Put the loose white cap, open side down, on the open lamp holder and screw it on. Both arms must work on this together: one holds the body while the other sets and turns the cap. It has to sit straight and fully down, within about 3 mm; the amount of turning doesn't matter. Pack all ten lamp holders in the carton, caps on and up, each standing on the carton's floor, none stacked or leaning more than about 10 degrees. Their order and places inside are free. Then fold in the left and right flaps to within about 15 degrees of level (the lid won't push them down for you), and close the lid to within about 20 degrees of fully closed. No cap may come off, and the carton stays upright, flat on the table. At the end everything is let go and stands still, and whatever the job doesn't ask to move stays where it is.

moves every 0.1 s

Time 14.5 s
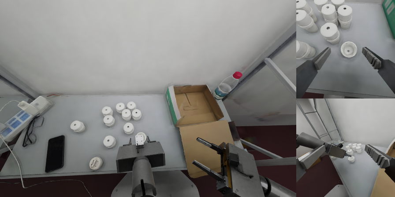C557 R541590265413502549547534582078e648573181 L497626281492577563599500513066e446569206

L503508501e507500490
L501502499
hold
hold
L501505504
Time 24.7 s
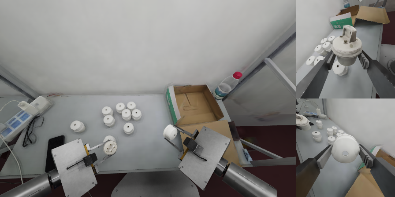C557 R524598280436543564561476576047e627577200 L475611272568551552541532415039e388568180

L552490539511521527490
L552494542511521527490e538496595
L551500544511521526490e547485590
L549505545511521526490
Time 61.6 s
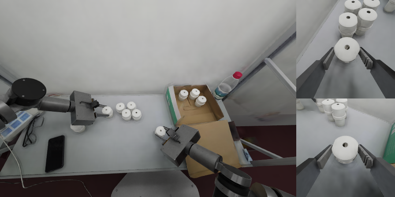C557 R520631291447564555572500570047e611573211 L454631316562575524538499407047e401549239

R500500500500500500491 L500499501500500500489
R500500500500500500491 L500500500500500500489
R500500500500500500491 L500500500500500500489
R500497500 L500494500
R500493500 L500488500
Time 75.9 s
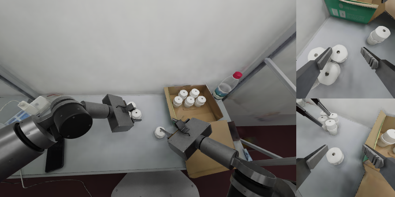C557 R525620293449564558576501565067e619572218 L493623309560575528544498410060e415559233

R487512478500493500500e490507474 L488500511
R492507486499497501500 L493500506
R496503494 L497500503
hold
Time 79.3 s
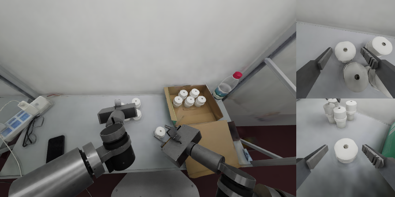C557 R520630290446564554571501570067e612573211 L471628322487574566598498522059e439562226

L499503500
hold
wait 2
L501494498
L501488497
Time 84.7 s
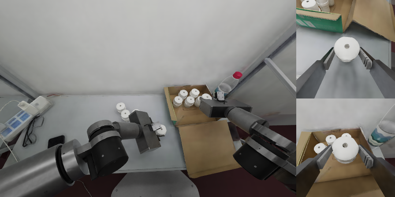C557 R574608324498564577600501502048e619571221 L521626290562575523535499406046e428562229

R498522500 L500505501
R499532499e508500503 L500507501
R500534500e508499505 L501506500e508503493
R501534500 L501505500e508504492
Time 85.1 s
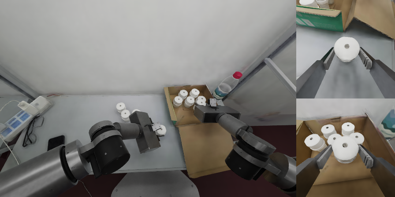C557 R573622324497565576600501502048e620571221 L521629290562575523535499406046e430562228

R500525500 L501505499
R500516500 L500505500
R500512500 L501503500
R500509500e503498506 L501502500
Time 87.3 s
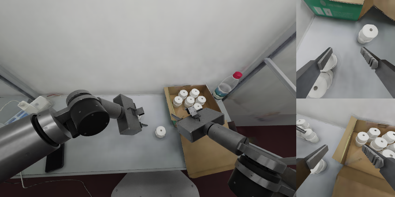C557 R540613308467566568590500545067e618571221 L502622302555582517532499405059e423555238

R461518464499482501500e497506484 L473500525498501505500
R468522462499483500500e496507479 L478499521499501504500
R474522463499486500500 L482499517499500503500
R483515474500490500500 L488500512499500502500
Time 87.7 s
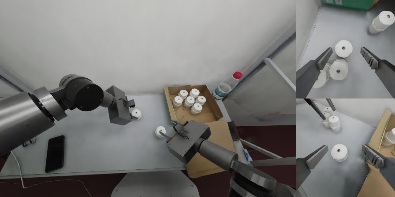C557 R524620291449565556574501567067e617573215 L490623311549586514531498405059e423547245

R490509485500494500500 L493500507500500502500
R496505493e495503489 L498499503
R499501498e494502490 Le498495504
Le498495504
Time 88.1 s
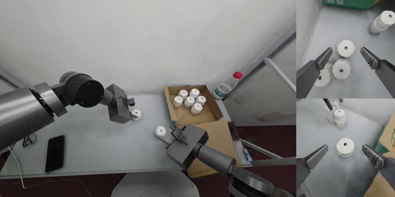C557 R523624287447566554571500570067e617574212 L490623312548587514530499405059e423544247

hold
hold
hold
R498502503 L502504500
R495505506 L504508501
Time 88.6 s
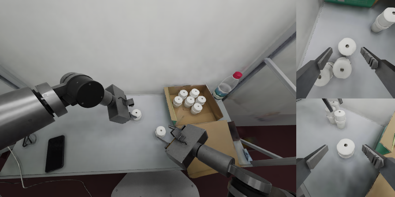C557 R523624288447566553571500570067e616574212 L490624312547587514530499405059e424544247

R493511507500500501500 L506514501
R493516508 L506518502
R496515505 L505514501
R497510503e491499496 L505509501e523480507
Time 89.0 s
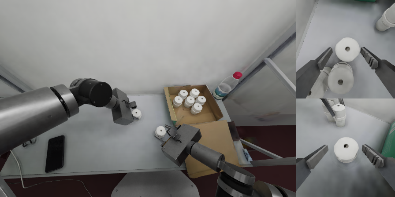C557 R520630291447566553571501570067e613573213 L492631313547587514530499405059e431540249

R499505502500500500470e494500496 L502504501499501499477e516483506
R499501500500501501470 L501499502500500499477e509493501
R499500499500500500490 L503499499500499500489
R500500499500500500490 L500500499500500500489
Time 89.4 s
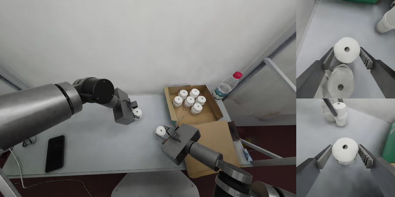C557 R520631291447565554572501570047e611573212 L493631313548587514530499405047e434538250

R501500500500500500490 L498501499500501500489e503496502
R500494501 L500497500e495501501
R500488501 L500492501e489507498
R502475502500503499490 L503484497
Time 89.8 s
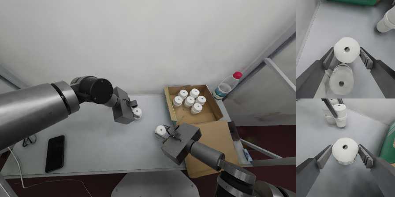C557 R520626292447565554573501569047e611573212 L493628313549586514530498405047e431539249

R505464504500506499490 L505478493
R513454510500513500490 L516486484500500501490
R520448516500519500490 L527494476500499501490
R533467527500521500490 L532498471500499500490
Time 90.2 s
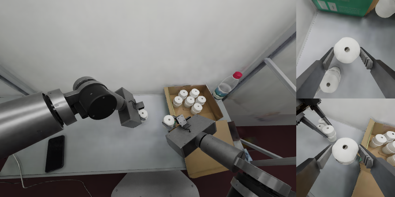C557 R527607298461566564586501551047e607572211 L502622306547587515532498405047e427545246

R545488536500522501490 L532501471e515522480
R550498539500521500490e506496518 L532503472501499500490e520522478
R549501539500520500490e511494526 L533504471
R542502534501516499490 L527506476500500500490
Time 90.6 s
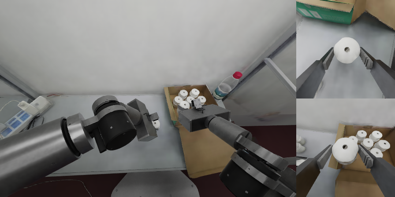C557 R547606315482566573598502522047e607570217 L516624295547587516534499406047e434552239

R534501528501513499490 L522508481
R523501519500509500490e509494520 L514506488500499500490e515508486
R513500512500505500490e513494520 L508505493e512507487
R507500506 L504503496
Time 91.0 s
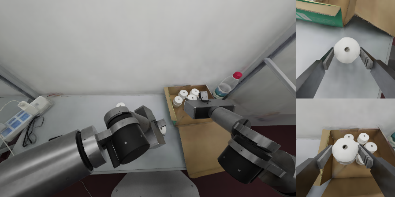C557 R556607323491566575600502510047e609568224 L522626290547587516535498406047e439555235

L501500498
L500500500
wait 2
R499505501 L500501500
R499510501 L500502500
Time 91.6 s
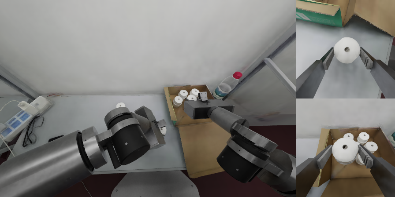C557 R556608323492566575600502509047e610568224 L522626290547587516535498406047e439555234

R499522501 L501505500
R499532501e506499505 L501507500
R500534500e506498507 L500506500
R501533501 L501505500
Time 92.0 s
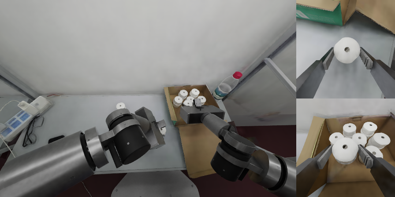C557 R556622323492566575600502509047e611567226 L522629290547587516535499406047e440555234

R501525500 L501505499
R500516500 L500505499
R500511500 L500504500
R500509500 L500502500
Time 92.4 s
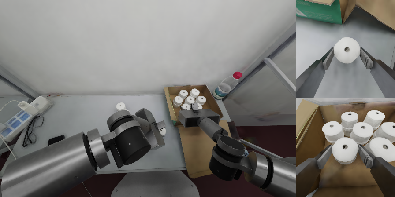C557 R556629323492566575600501510047e611567226 L522631290547587516535499406047e441555234

R499504501501500499514 L500501500501500501514
R499501500500500499509 L500500500500500501512
hold
hold
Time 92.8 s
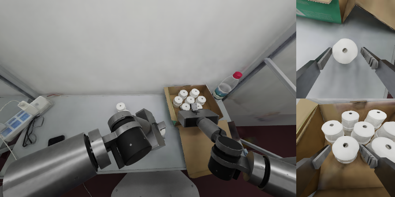C557 R556630323492565575600500510056e610567227 L522631290546587516535499406059e441555234

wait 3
R500493498 L498494499
R501486496 L495487499
R500474492500499501500 L486480501501495499500
R499463489500497500500 L478475503502490499500e478518487
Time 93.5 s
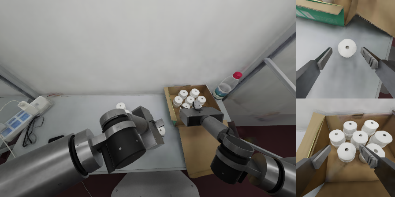C557 R555622322491565575599501511056e611568225 L520625290547586518538499408059e437557233

R483467484500489500511 L467488512504480498500e479524475
R467473481501482501511 L461499520505469496500
R459489477501480501500 L457504521505467497500
R453503473500480501500 L458504521505468497500
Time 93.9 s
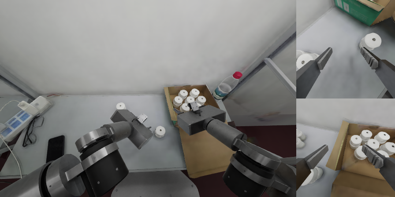C557 R541611312471564571593501537067e616570222 L500622298535582545577503436059e431568219

R458513466500480500500 L459503521505468497500
R464519460500480500500e501510476 L459502521505467497500e501507482
R471521460500482500500e499511471 L462501519505470496500e500503492
R475521461500484501500 L465501518505473497500
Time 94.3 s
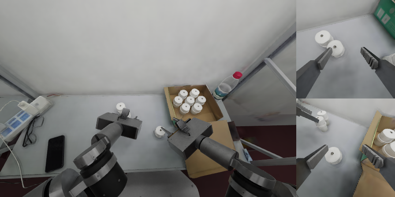C557 R526619294451564560578501563067e617573215 L483622307512576564598500481059e432571211

R484514474500489501500 L476501512503481499500
R492509485500494500500e497504486 L487500507502489500500e495498509
R496504493500497500500e494503487 L493500503501495499500e490498511
R498501498 L497500502
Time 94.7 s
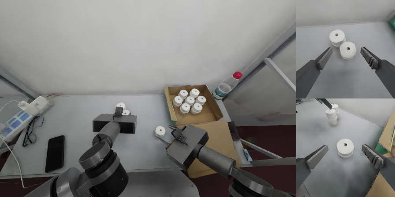C557 R523623288446564555572500570067e618574211 L477623309503574567600500496059e432571212

hold
hold
hold
R498503503 L501503501
R495506506 L503507503
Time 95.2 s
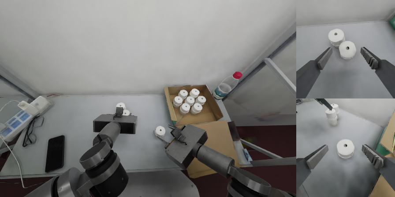C557 R522624288446564555572501570067e617574212 L477624309503574567600500495059e432570212

R494512507 L503513504
R493518507 L502518505e497495514
R495515505e488499497 L501514505e495495514
R497510503 L499509504
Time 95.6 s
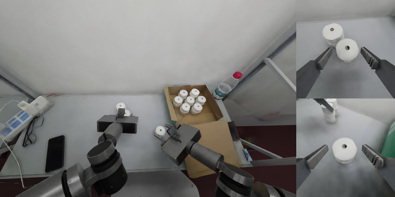C557 R520630291446564555572501569067e612573212 L478630311503574567600500496059e431569216

R499505501500499500470 L500504502500500500476
R500501500500499500470 L500501500499500500477
R500500500500500500491 L501500500500500500489
R500500500500500500490 L501500500500500500490
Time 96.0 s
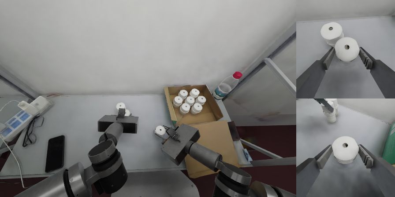C557 R519631291446564555572501570048e612573212 L478631312503575567600499495047e431569216

R500500500500500500490 L500500500500500500490
R500494500 L500495500
R500488500 L500490500
R504473501500503500490 L506483497500503500490
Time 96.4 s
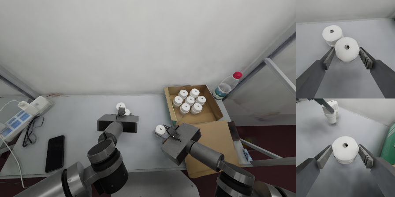C557 R520626292446563556572501569048e612573212 L479627312504575567600499495047e430569216

R507460502500506500490 L511477494500507500490
R517454506500511500490 L522485488500517500490e485501503
R527449509500516500490 L532495482500526500490
R544469514500517500490e498503485 L535498481500528500490
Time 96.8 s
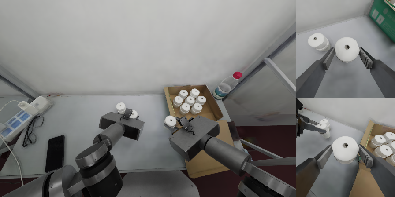C557 R529606296457563565584501554048e612574210 L490623306523575562594500465047e425569218

R558491518500517500490e510505486 L536499481500528500490
R564500520500517500490 L537500480499528499490e494497507
R562502520500516500490 L536500480499528499490e500495508
R562503520500515499490 L537500479499527499490
